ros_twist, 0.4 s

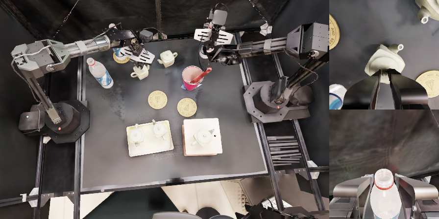R 320 -232 210, 90 -24 -36, -26 -96 0, 34. L 221 111 89, 0 0 -100, -51 -86 0, 8. Camera -273 28 933, 30 -2 -95, -10 -100 -1

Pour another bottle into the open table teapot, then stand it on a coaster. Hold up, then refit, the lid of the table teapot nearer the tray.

right_twist: {linear: {x: 0.000, y: 0.001, z: 0.026}, angular: {x: 0.00, y: 0.00, z: 0.00}}
right_gripper: {position: 0.000}
left_twist: {linear: {x: 0.000, y: -0.002, z: 0.029}, angular: {x: -0.01, y: 0.00, z: 0.00}}
left_gripper: {position: 0.000}
